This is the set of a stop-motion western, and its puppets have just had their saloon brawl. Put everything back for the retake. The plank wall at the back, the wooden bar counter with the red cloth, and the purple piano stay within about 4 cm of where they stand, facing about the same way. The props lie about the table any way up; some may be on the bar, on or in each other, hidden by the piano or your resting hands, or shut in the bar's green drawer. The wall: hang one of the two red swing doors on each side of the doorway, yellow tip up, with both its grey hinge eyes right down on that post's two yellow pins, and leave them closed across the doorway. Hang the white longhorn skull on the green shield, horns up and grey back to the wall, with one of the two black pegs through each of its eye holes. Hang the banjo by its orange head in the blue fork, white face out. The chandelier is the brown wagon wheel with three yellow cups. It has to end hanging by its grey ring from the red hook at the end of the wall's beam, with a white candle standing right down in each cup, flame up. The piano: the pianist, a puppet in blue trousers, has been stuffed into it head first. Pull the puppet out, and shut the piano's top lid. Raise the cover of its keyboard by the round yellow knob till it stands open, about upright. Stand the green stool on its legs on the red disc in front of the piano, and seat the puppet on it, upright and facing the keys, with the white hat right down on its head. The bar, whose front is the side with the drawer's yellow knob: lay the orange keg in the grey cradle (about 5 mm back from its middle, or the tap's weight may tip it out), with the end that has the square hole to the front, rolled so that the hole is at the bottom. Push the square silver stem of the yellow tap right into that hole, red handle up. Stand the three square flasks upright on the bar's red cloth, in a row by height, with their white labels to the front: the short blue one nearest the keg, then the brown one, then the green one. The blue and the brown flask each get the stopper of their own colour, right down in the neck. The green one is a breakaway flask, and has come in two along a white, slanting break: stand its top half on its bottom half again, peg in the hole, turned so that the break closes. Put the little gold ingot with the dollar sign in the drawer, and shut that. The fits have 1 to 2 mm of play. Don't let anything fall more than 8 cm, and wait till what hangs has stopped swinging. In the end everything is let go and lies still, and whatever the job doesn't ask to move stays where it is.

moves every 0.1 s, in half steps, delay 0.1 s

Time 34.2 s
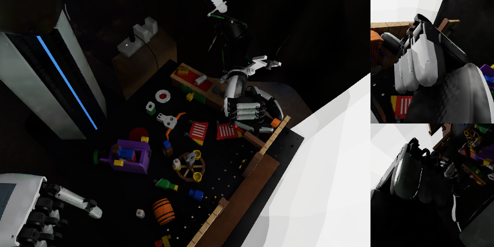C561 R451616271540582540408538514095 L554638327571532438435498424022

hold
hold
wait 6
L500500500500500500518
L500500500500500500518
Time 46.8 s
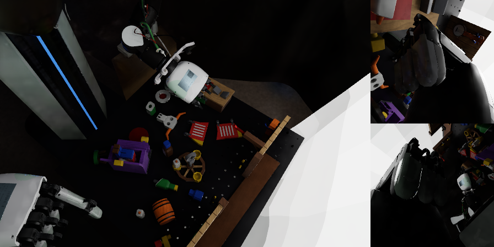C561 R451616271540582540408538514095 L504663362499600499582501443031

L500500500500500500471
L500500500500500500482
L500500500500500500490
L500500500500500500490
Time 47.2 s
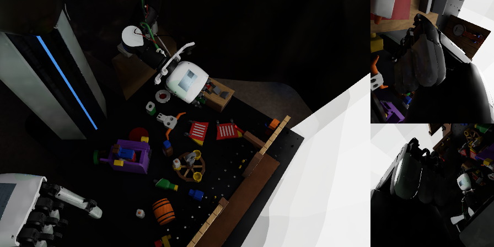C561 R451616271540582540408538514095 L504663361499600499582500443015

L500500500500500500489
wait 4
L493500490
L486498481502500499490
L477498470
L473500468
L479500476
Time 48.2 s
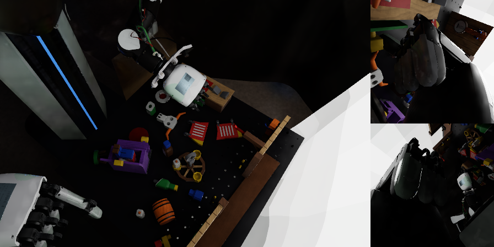C561 R451616271540582540408538514095 L502663358500600500582500443015

L482500479
L483500480
L483500480
L485498484
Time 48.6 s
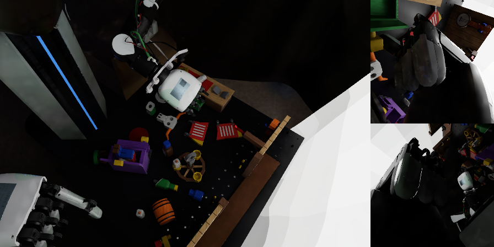C561 R451616271540582540408538514095 L499663355500600500582500443015

L490500490
L490500490
L489498488
L486498485
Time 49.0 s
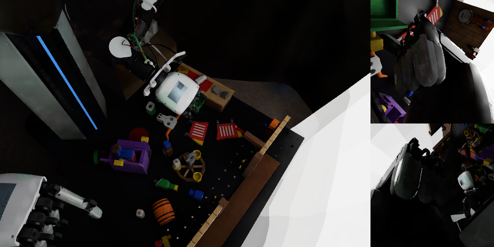C561 R451616271540582540408538514095 L497663353500600500582500443015

L489500488
L492498493
L496498498
hold
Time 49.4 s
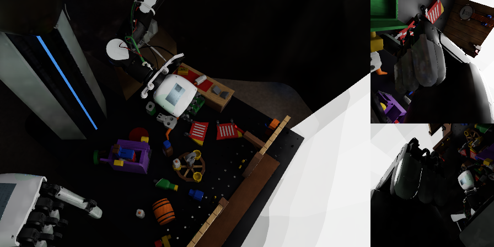C561 R451616271540582540408538514095 L496663351500600500582500443015

hold
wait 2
L499500498500500500517
L499500498500500500517
L499500498500500500512
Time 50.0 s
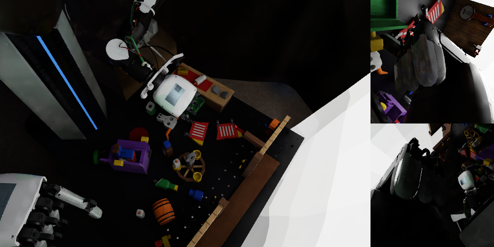C561 R451616271540582540408538514095 L496663351499600500582501443016

L502500499500500500507
L502500499500500500506
L504498499499500498505
L504500499
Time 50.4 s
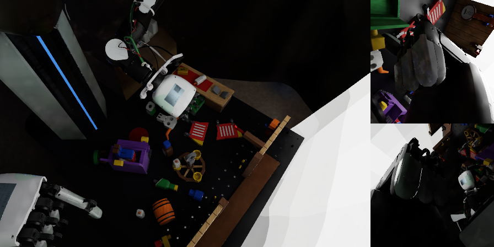C561 R451616271540582540408538514095 L495663351499600500582501443021

hold
hold
hold
hold
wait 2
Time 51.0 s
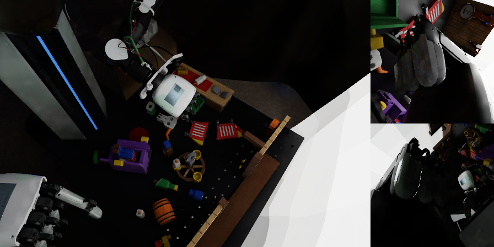C561 R451616271540582540408538514095 L496662351499600500582500443021

hold
R515498524507506500500 L501480502
R530496550514510499500 L501462504503502500500
R533494557513508498500 L501458502
R537500565511504502490 L514448505
R538510567514506505490 L522438513
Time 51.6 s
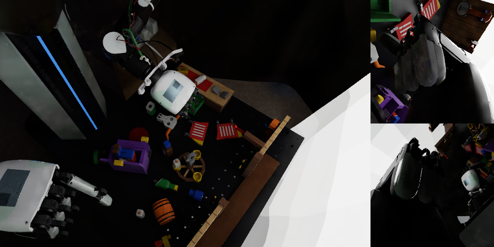C561 R456616278543579544410536522094 L495657351499600502581502442021

R540512570512506506494 L530430517
R541516577513504508489 L541432524494498499500
R541518577513504508491 L549438531
R541520577513504508494 L555440539
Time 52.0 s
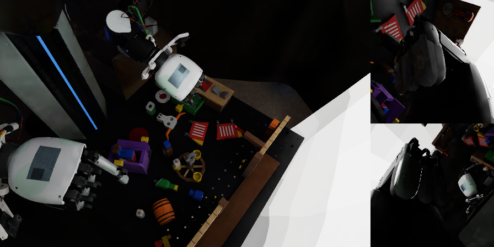C561 R462618289543576549410531531083 L500646354499600501580502441021

R541520577513502508490 L559440541
R542522579512502509491 L557440539
R541522577512502509494 L556442541
R540522580510502507491 L556444541
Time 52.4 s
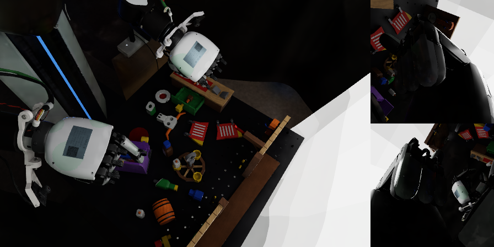C561 R469622301542573553410523538073 L509636361499600502580502440021

R540524580510502507492 L559446541
R540524580510502507494 L559448541
R540526580510502507490 L560448543496496501500
R540526580508502507492 L561450544496496501500
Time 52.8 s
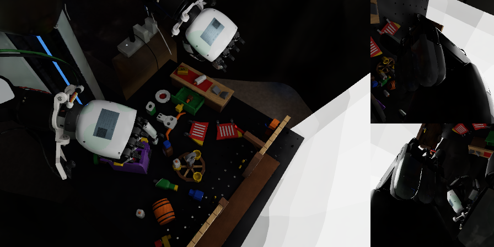C561 R476626314542570557412516544064 L518626367499600502580502440021

R540526580508502507494 L560450543493494500500
R540526583509504506490 L560462543493494500500
R540526583509504506492 L558472544496496501500
R540526580506504505494 L557478545497496502500
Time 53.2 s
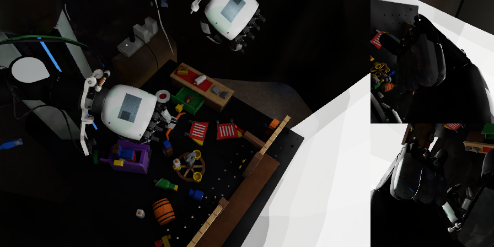C561 R483630326542568560414510550054 L528618374500600501579501439021

R540526580506506505491 L537486529496494501500
R540528583506506505491 L518494514496494501500
R538528584506506505494 L504500505
R538528584505508504490
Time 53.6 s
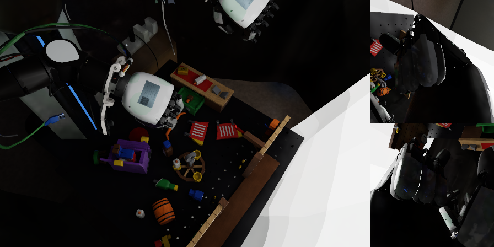C561 R491634338545567560417505556044 L534616379499600500581501441021

R538530584505510504491
R537530582504510502494
R538530584504512502495
R536530583504514502500
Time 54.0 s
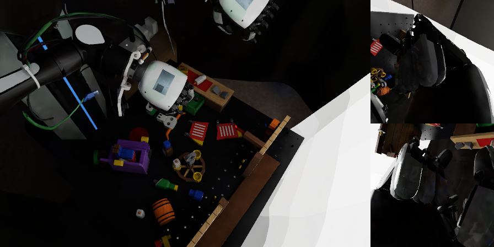C561 R499640351551565557424502565034 L534616379499600500581501441021

R532528579503512500500
R521522562501506502500
R517522550501506502500
R517520540500508500500
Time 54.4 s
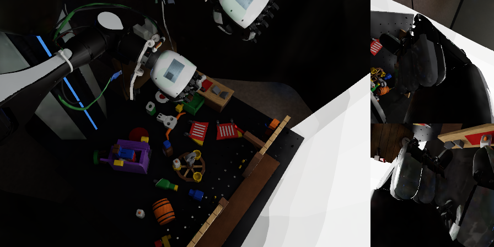C561 R503644361554564554429500570033 L534616379499600500581501441021

R514520532498510501500
R513516530498508501500
R509514528
R508512524500504500500
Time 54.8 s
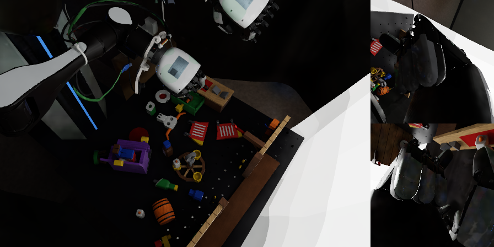C561 R506647366557565550434501575033 L534616379499600500581501441021

R506512518
R506510515501504502500
R506510515501504502500
R507508512
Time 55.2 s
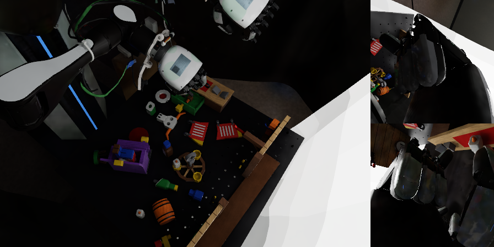C561 R508648368559565549436501577033 L534616379499600500581501441021

R504506509
R501502504
hold
hold
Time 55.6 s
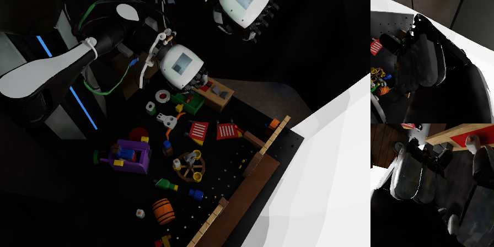C561 R508649369559565548436500577033 L534616379499600500581501441021

hold
R502512506
R507522512502500499500
R506526515
R502518509
R503514508
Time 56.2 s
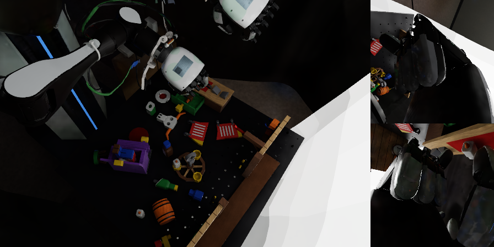C561 R509652370559565548437500578033 L534616379499600500581501441021

R505512506
R505516506
R505516506
R505516506
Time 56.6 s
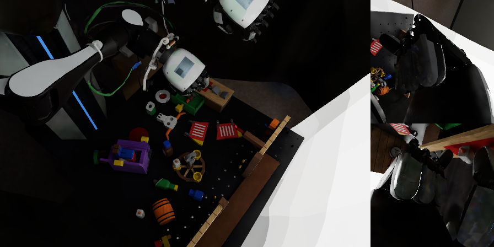C561 R510654371559564548437500578033 L534616379499600500581501441021

R504514505
R501514504
R498512501
R496512501
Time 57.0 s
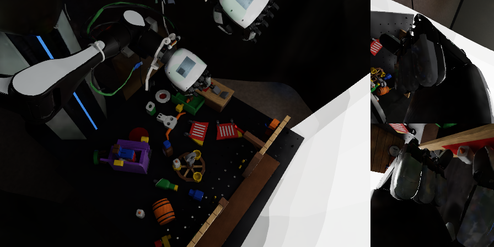C561 R511654372560564548437502577033 L534616379499600500581501441021

R496512501
R496512501
R496512501
R496512501
R496512501
R496512501
R496512501
R496510501
R496510501
R496512501
R497510500504500505500
R499508498506500505500
R499506498508500507500
R498506497508500507500
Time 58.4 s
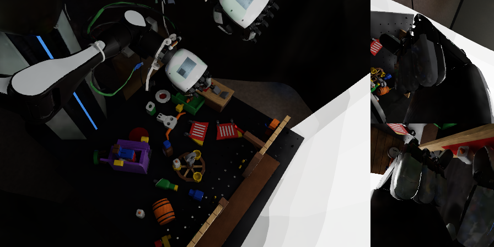C561 R511655372560563549437499578032 L534616379499600500581501441021

R499504496505500506500
R499502496505500506500
R499502496505500506500
R499500498506500505500
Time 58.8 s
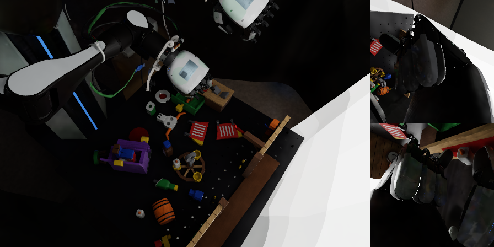C561 R512655371557563552437493577032 L534616379499600500581501441021

hold
hold
hold
hold
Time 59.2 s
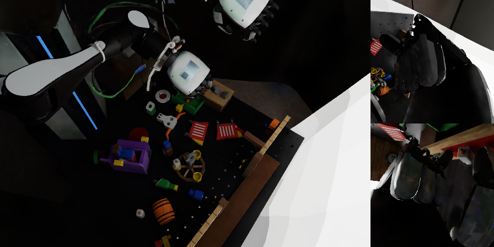C561 R512655371556563553437491577032 L534616379499600500581501441021

R498502501498500501470
R498502501498500501470
R500500500500500500483
R502498499500500500489
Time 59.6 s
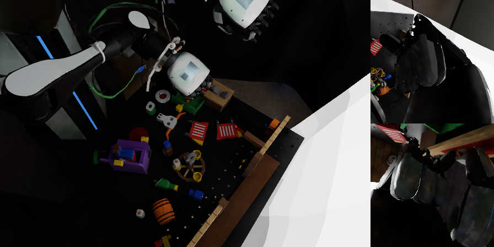C561 R511655371556564553437491577015 L534616379499600500581501441021

R502498499500500500489
R502498499499500498489
hold
hold
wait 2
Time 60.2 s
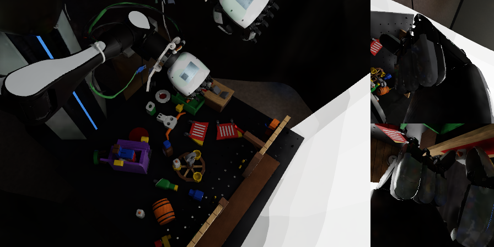C561 R511655371556563553437490577015 L534616379499600500581501441021

hold
hold
R499476498
R499456498498500501490
R502460499
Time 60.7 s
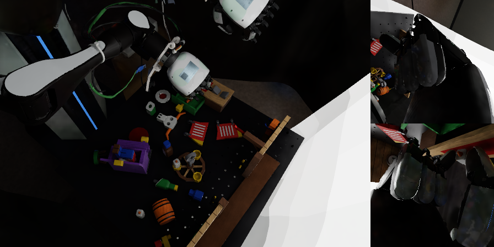C561 R510655371555565553437490577015 L534616379499600500581501441021

R510470497
R506486498
R502494499
R503494500
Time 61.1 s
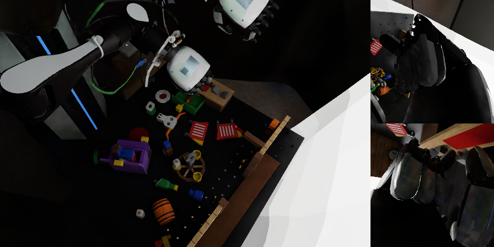C561 R511651371555564553437490577015 L534616379499600500581501441021

R504494499
R504492499
R504492499
R503494500
R504494499
R504494499
R504494499
R503492500
R502480483487496502490
R503470468476490508490
R510466460472488509490
R513470460470486507490
R510482460469486509490
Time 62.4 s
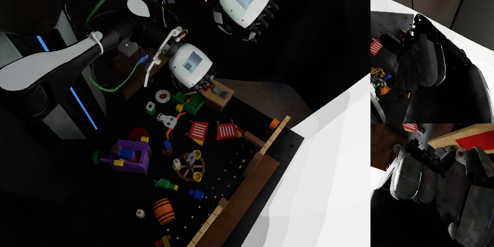C561 R510648366545577545431498573015 L534616379499600500581501441021

R507486462470486510490
R505490461470488510490
R507490460470488510490
R505494461470488510490
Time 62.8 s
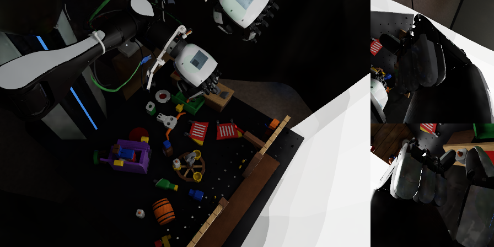C561 R510647357533589530424507564015 L534616379499600500581501441022

R505496461470488510490
R504498462470486510490
R501500462470486513490
R503500460470486513490
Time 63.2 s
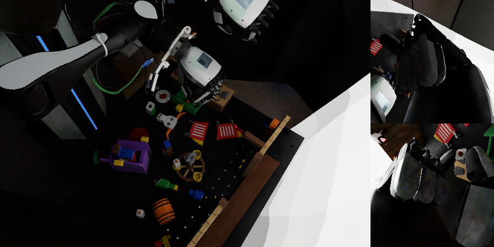C561 R510646349523597512417513554015 L534616379499600500581501441022

R503500458470488510490
R503502458470488510490
R500504457470488513490
R501504459470488513490
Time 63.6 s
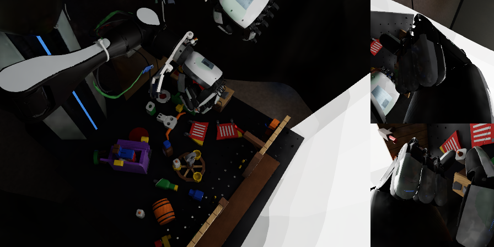C561 R510646341514599492410516541015 L534616379499600500581501441022

R501504459470486513490
R500506457470486513490
R499506456468488511490
R499508456468488511490
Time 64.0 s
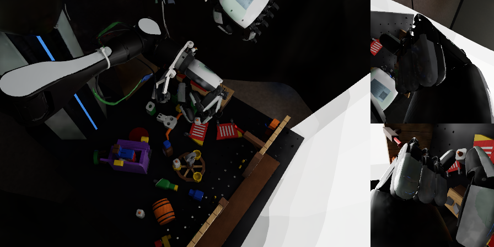C561 R510647332506595468405515526015 L534616379499600500581501441022

R499510456470488513490
R500512457470488513490
R498512461474490512490
R498512471482492509490
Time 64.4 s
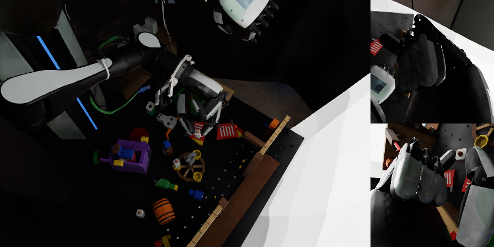C561 R510649326502587451402511516015 L534616379499600500581501441022

R500512477486494505490
R501510482488496504490
R501510484490496503490
R502508486491496502490
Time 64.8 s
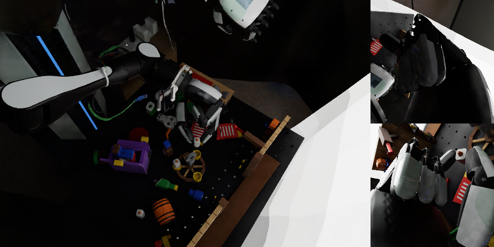C561 R509652322500582443401508511015 L534616379499600500581501441022

R502508486492496503490
R501508484491498504490
R500504487493498500490
R502500493
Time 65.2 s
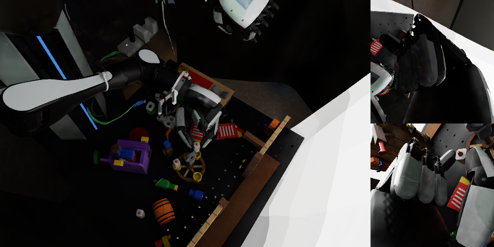C561 R509654319499579438400506508015 L534616379499600500581501441022

hold
R503496500
R503496500
R503496500
R502496499
R503496498
R502496499
R502496499
R502496499
R502496499
R502496499
R502496499
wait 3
R503506500
R506512501502502499490
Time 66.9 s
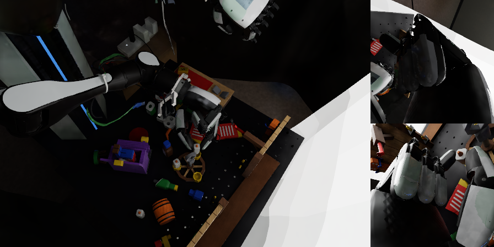C561 R509654319500578437400506508015 L534616379499600500581501441022

R504512502
R501508502
R501504504
hold
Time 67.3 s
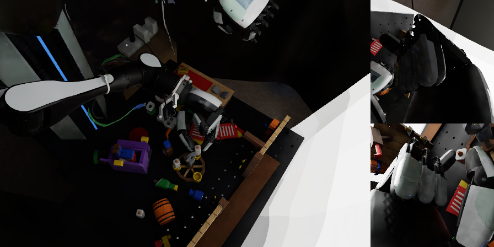C561 R510655318500578438401507509015 L534616379499600500581501441022

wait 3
R497502500500502503490
R493502498498504504490
R496502498
hold
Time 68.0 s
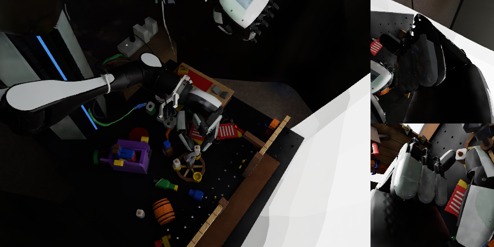C561 R509656318498578437401505510015 L534616379499600500581501441022

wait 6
R501498502
R502498503
R502506503502498499490
R502512503
R501510502
